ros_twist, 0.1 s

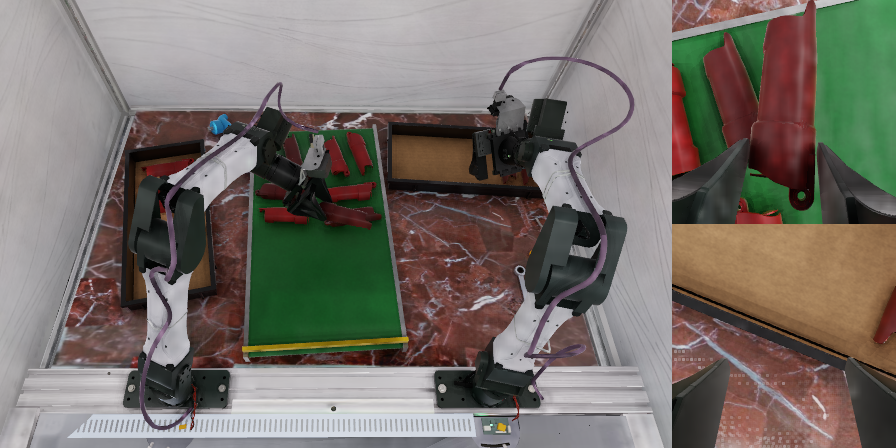R 464 -350 137, 68 24 -70, 33 -94 -1, 73. L 350 17 129, -25 -86 -45, -97 25 5, 40. Camera -182 6 952, 51 -1 -86, 0 -100 1

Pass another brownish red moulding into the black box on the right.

right_twist: {linear: {x: -0.120, y: 0.211, z: 0.042}, angular: {x: 0.05, y: -0.06, z: 0.88}}
right_gripper: {position: 0.074}
left_twist: {linear: {x: -0.003, y: -0.007, z: 0.000}, angular: {x: -0.01, y: 0.04, z: -0.03}}
left_gripper: {position: 0.016}
